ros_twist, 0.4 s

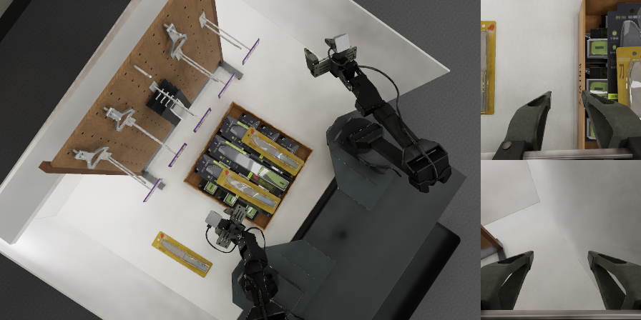R 288 -433 272, 75 -35 -56, -48 -87 -9, 69. L 219 205 119, 43 6 -90, 10 -99 -1, 43. Camera 251 54 1436, 3 -4 -100, -82 -57 0

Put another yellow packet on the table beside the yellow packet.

right_twist: {linear: {x: 0.000, y: 0.000, z: 0.000}, angular: {x: 0.00, y: 0.00, z: 0.00}}
right_gripper: {position: 0.069}
left_twist: {linear: {x: -0.036, y: -0.110, z: 0.021}, angular: {x: -0.01, y: 0.01, z: 0.02}}
left_gripper: {position: 0.043}
